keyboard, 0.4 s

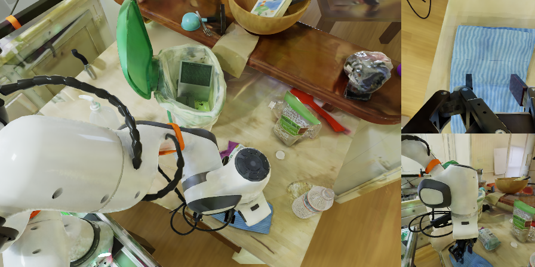R 97 798 162, -1 100 -2, 27 2 96, 47. Camera 840, 1 89 45, 100 -1 0

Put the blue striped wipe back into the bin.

> f14
